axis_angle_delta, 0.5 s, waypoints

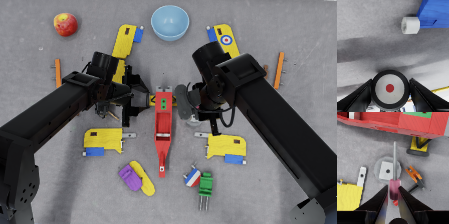R 387 -89 105, 10 18 -98, 98 16 13, 12. L 435 58 24, 13 -64 -76, 98 -2 18, 44. Camera 145 -8 766, 32 0 -95, 1 -100 0

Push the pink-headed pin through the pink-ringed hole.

right position: 2.9 -0.6 -2.2; rotation: 0.20 0.25 -0.95 7.9; gripper: 0.0
left position: 0.0 0.0 0.0; rotation: 0.90 -0.36 0.26 0.1; gripper: 3.2
